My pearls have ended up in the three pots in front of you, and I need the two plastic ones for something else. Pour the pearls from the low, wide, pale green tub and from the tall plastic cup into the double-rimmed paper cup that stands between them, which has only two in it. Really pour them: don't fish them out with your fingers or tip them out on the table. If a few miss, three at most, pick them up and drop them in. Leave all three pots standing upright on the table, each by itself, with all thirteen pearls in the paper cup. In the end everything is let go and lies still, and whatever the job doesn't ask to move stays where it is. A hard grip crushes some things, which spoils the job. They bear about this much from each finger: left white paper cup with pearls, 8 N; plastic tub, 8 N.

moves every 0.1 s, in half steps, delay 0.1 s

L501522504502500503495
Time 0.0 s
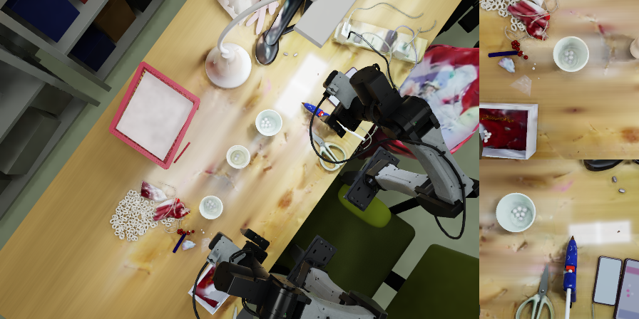C588 R559737292462589527558501581098 L493737203462588528559499581098

L501542509505500506495
L505580514509500513495
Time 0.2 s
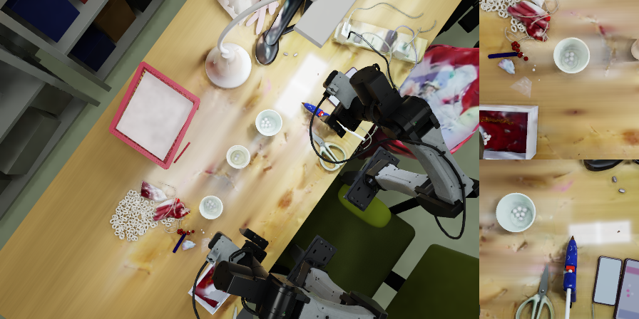C588 R559737292462589527558501581098 L493739203462588528559500581096

L510604520515500521495
L515622524518498522495
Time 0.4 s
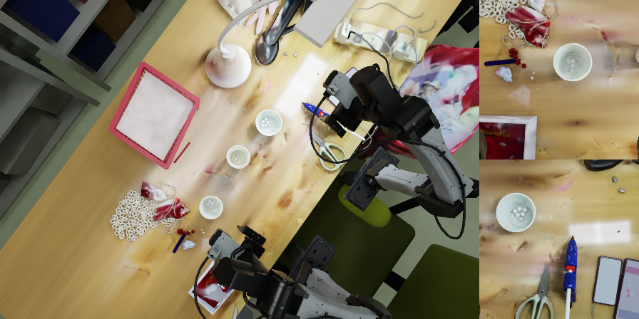C588 R559737292462589527558501581098 L491747205457584532560501580092

L513630525517498520500
L506632525520498520500
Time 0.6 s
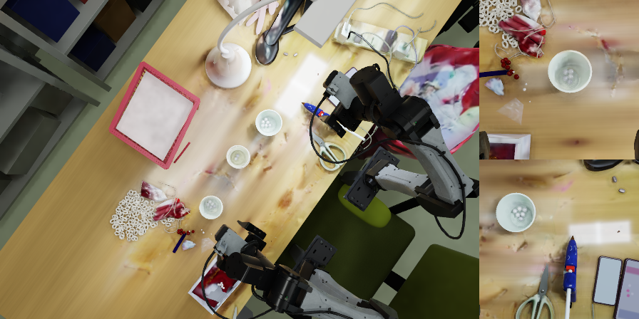C588 R559737292462589527558501581098 L492757208450578537560501580089

L500634524520496520500
L498622524518496519500
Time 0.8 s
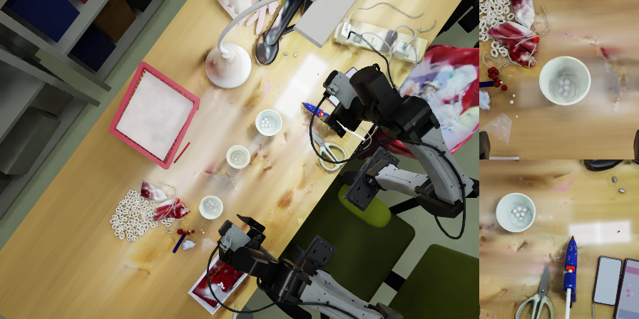C588 R559737292462589527558501581098 L491769211443571542560501580089

L495610523517498517500
L494584516512498513500
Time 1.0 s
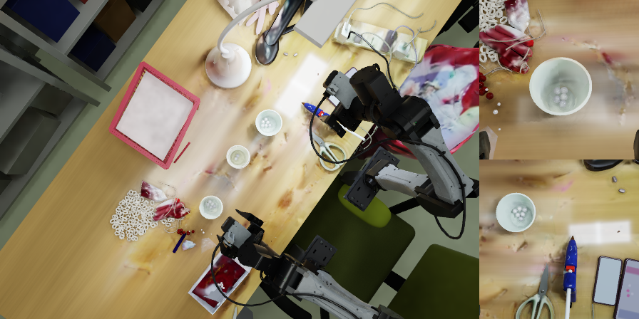C588 R559737292462589527558501581098 L490778213438563546560501580089

L495570511509498509500
L499542506
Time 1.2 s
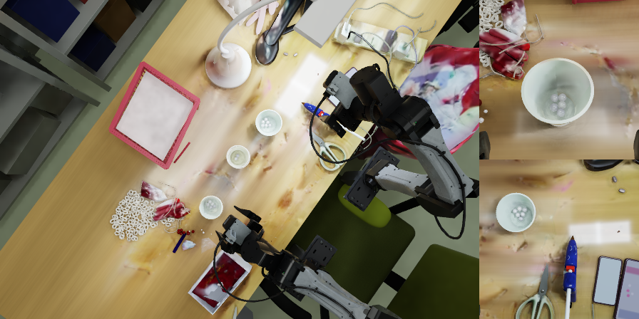C588 R559737292462589527558501581098 L489785215434558548560501580089

L503520500
L501504502
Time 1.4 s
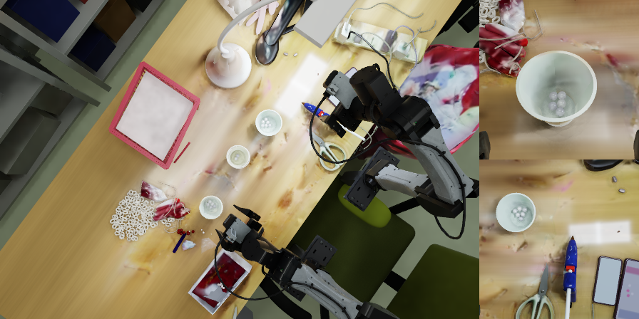C588 R559737292462589527558501581098 L489789215434557548560501580089

hold
hold
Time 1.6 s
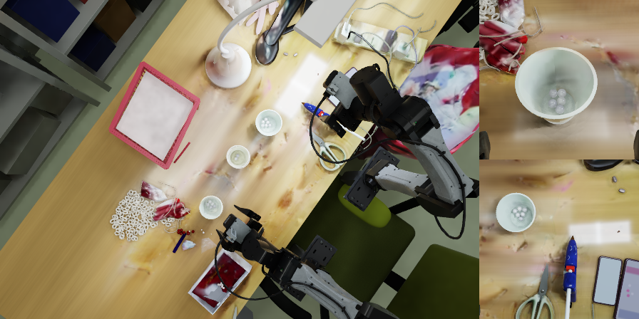C588 R559737292462589527558501581098 L489789215434558548559501580089

hold
hold
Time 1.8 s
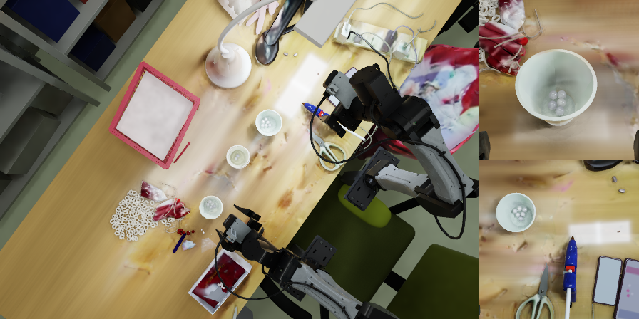C588 R559737292462589527558501581098 L489789215434557548559501581089

hold
hold
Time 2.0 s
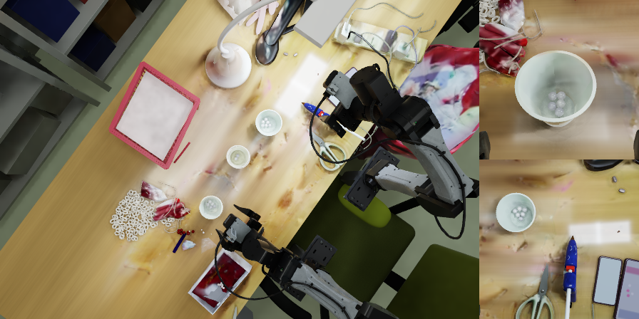C588 R559737292462589527558501581098 L489789215434557549559500581089

L486514508
L472524515
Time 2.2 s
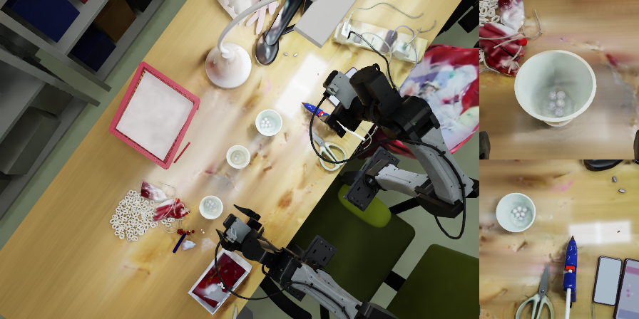C588 R559737292462589527558501581098 L488789216433556549559500581089

L454546525
L443552534
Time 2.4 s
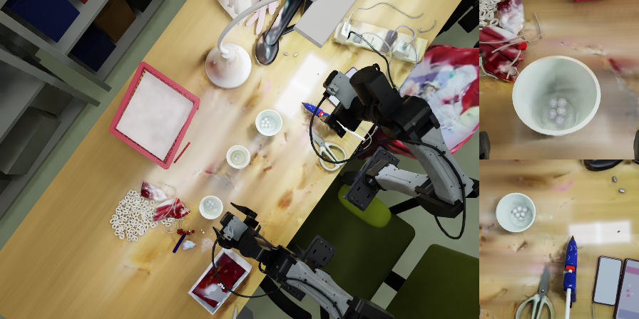C588 R559737292462589527558501581098 L485792217433556549559500581089

L441548535
L441526538
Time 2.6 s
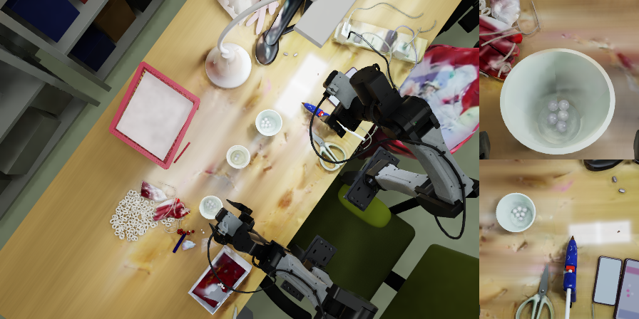C588 R559737292462589527558501581098 L482799219435559548559500581089

L446502534504500505500
L455494530504500505500
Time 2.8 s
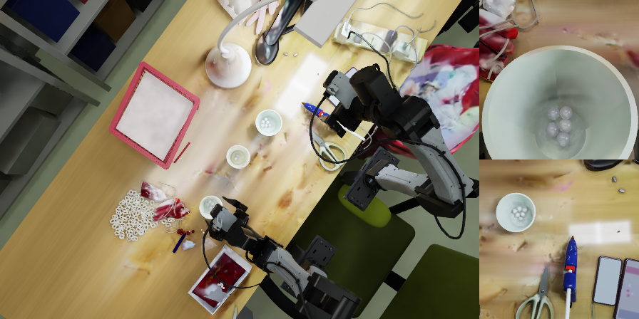C588 R559737292462589527558501581098 L479803222435560548559500581089

L465488523504500505495
L471484518505500506495
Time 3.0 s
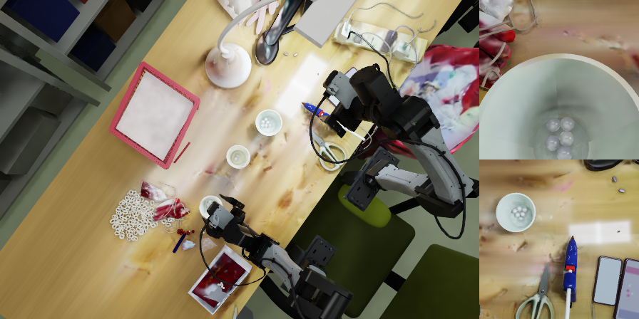C588 R559737292462589527558501581098 L477804223436560547559500581088

L476480515505500506495
L478478514505500506495
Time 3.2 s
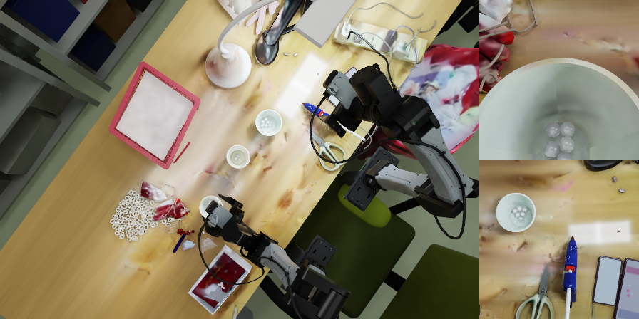C588 R559737292462589527558501581098 L476805223435560548559500581084

L479478512504500505495
L479478512502500506495
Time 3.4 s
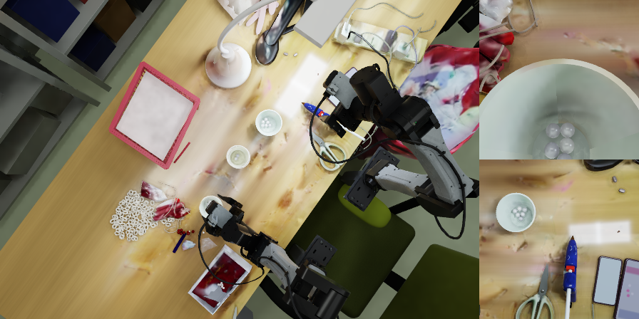C588 R559737292462589527558501581098 L476805223435560548559500581081

L479478512502500506495
L485484511502500503495
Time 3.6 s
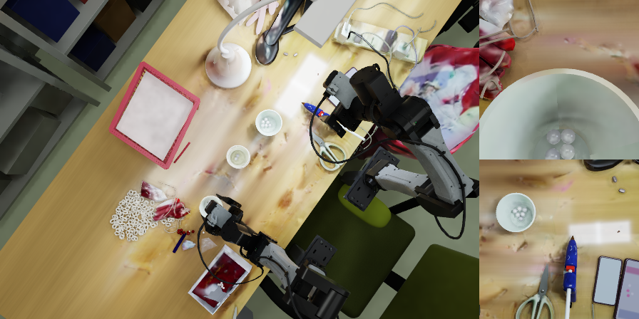C588 R559737292462589527558501581098 L475803224434558548559500581078

L494494505501500502495
L498500501500500500495
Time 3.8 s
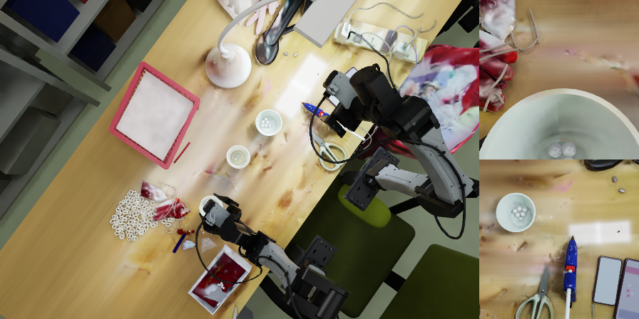C588 R559737292462589527558501581098 L473802225434557548559500581074

L500502500500500500495
L500500500500500500495
